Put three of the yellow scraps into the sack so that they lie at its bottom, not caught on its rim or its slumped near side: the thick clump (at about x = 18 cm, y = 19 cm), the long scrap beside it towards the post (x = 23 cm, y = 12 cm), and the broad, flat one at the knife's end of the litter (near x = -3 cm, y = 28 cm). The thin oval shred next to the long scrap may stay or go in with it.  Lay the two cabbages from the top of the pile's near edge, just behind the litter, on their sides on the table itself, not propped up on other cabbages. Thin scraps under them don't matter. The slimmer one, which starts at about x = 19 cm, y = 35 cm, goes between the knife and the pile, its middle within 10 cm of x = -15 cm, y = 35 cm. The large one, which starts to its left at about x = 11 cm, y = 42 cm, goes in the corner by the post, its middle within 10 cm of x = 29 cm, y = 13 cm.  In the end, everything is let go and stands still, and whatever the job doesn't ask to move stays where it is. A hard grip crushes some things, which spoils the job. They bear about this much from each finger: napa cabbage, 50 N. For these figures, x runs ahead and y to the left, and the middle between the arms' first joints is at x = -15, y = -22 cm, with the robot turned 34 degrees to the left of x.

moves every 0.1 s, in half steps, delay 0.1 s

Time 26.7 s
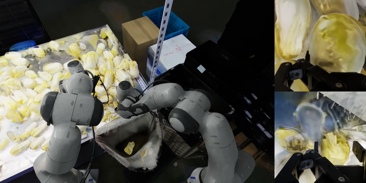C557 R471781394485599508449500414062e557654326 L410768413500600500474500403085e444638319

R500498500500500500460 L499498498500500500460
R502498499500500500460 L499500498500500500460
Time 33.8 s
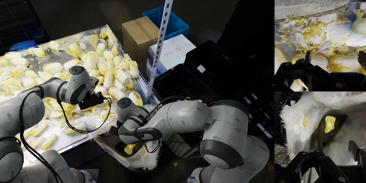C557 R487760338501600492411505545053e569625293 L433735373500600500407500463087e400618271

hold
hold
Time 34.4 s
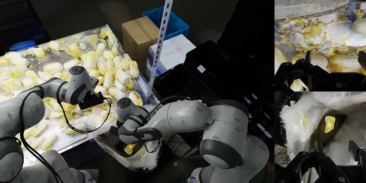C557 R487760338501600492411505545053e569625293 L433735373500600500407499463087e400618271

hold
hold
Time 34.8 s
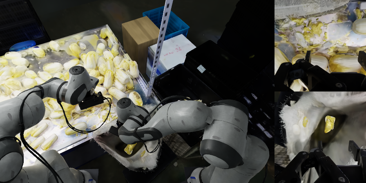C557 R487760338501600492411505545053e569625293 L433735373500600500407499463087e400618271

done
